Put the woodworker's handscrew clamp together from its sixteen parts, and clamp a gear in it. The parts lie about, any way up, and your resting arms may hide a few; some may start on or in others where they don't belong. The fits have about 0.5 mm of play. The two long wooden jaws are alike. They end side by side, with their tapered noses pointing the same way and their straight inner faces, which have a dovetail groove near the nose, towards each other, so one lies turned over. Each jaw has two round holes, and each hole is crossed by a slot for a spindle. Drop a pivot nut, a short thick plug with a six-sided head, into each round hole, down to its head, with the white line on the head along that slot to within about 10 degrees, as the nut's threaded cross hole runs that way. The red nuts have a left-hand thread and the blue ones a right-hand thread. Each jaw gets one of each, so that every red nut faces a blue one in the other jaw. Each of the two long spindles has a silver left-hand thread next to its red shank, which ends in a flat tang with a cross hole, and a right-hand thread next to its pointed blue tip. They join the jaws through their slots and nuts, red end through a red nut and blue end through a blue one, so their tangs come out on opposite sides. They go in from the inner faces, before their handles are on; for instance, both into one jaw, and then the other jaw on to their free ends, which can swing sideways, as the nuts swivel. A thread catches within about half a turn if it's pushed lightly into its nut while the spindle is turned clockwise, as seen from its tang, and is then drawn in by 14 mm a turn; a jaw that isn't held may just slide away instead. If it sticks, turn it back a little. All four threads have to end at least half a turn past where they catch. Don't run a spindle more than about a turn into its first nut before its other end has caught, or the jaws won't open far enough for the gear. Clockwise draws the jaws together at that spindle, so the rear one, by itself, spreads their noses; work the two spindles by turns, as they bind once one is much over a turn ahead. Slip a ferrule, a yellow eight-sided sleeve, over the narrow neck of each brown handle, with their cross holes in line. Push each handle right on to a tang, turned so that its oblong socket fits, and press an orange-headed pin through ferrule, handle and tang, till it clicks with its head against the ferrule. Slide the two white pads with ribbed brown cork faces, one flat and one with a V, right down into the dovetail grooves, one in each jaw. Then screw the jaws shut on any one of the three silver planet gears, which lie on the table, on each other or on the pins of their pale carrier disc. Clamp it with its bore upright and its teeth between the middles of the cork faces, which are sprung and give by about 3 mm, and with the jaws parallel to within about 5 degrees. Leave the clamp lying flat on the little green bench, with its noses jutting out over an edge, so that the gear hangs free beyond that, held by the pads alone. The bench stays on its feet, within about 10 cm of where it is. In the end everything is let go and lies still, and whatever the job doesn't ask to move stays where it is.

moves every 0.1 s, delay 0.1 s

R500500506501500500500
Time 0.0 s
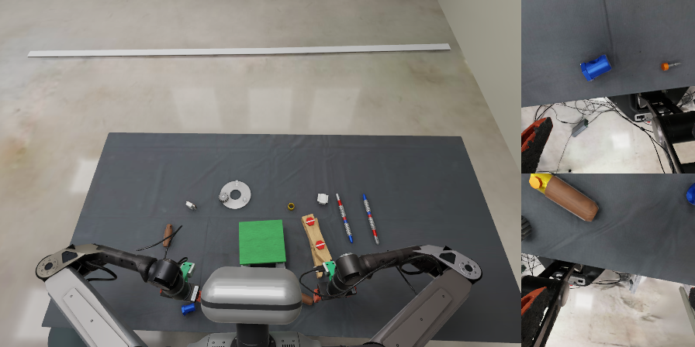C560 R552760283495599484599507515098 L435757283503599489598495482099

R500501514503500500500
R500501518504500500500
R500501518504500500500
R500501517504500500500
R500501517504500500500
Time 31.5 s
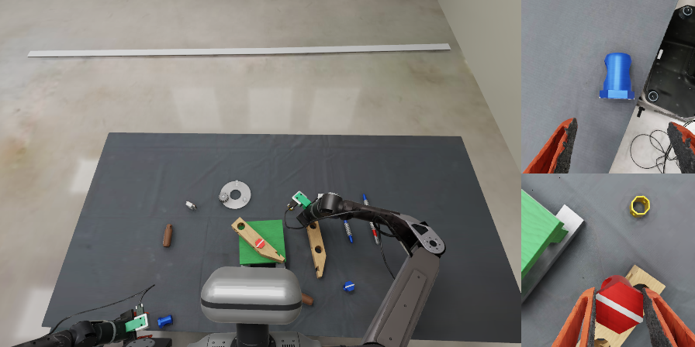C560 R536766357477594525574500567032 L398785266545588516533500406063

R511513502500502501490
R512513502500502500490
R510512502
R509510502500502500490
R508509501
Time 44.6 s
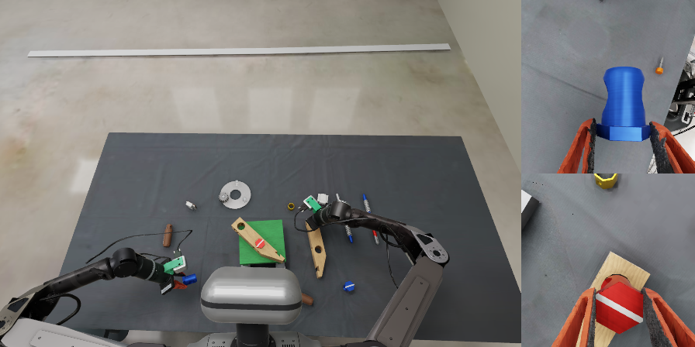C560 R546779358480594528580499560032 L431765298552585491534470411036

L511497512493500499490
L509498511494500499490
L509498511494500500490
L509498512493499500490
L511497513493500500490
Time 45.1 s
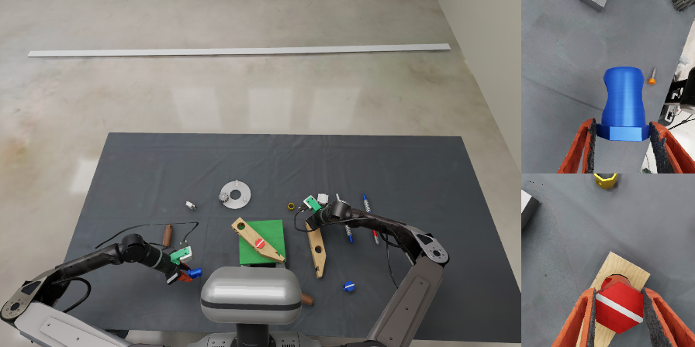C560 R546779358480594528580499560032 L435763303553583483534460415036

L511497512493500500490
L511497512493500499490
L509498511493500500490
L509498511493500500490
L511498511493500499490
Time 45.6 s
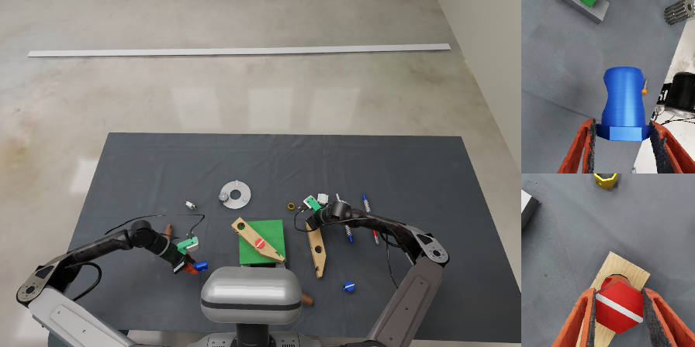C560 R546779358480594528580499560032 L440761308554580474535451420036

L511498512493500500490
L511497512493500500490
L512496512493500499490
L510497511493500500490
L510498511493501500490
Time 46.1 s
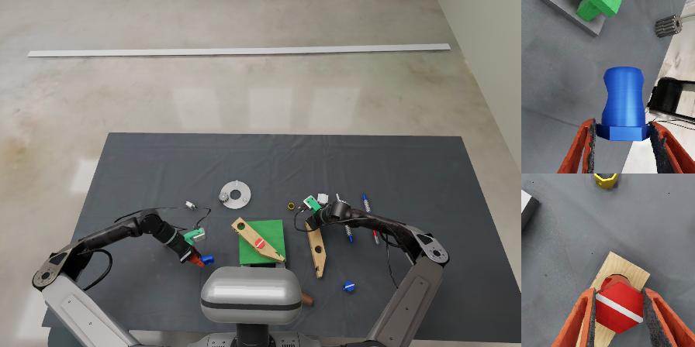C560 R546779358480594528580499560032 L445760314555576466535442427036

L511497511493501499490
L512497512493500499490
L511497512493500500490
L511497512493500500490
L511497510494500499490
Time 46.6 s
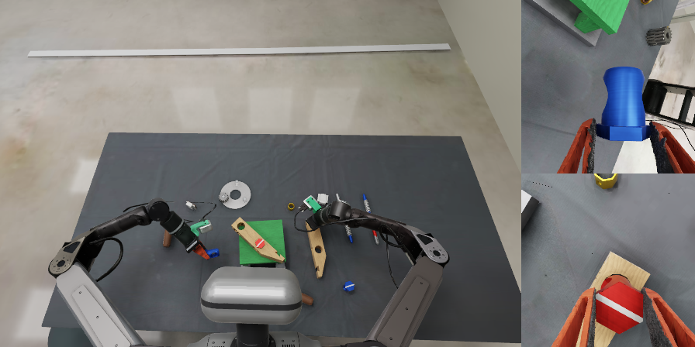C560 R546779358480594528580499560032 L449759319556572458536434434036

L511497510495501499490
L511497510495501499490
L512497511495501499490
L512497511495501500490
L512497511495501500490
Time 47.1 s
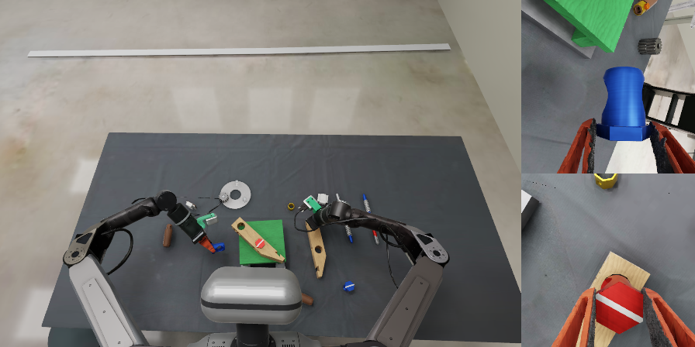C560 R546779358480594528580499560032 L454758324557567453535428440036

L512497511494500499490
L509498508496500499490
L509498508497501500490
L510498508497501500490
L512498511
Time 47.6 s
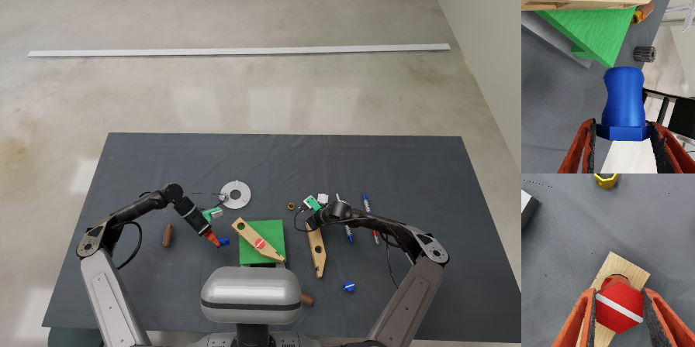C560 R546779358480594528580499560032 L458758329557565449536425445036

L512497511497501499490
L512497511497501499490
L513498511497501499490
L513497510497501499490
L510497508
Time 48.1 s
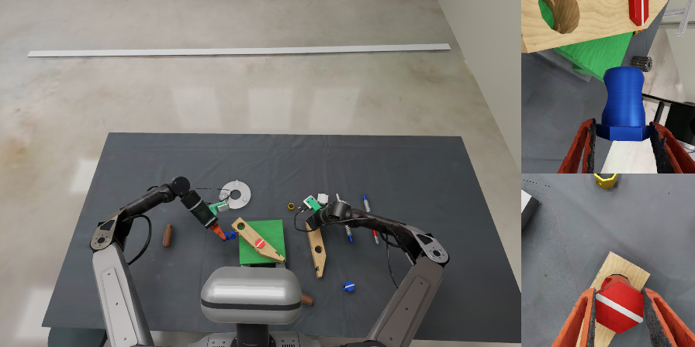C560 R546779358480594528580499560032 L463757335557562447536423447036

L510497508498501500490
L510498509497501500490
L512497511497501499490
L512497509497501499490
L511498508
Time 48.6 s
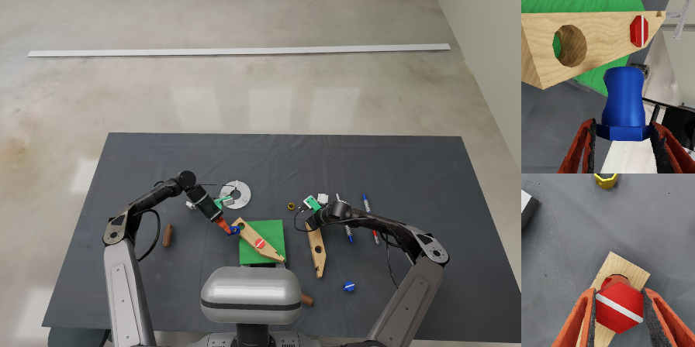C560 R546779358480594528580499560032 L467757340557561445536421450036

L510497507
L510497507498501499490
L509497506497501499490
L508497505
L507497504
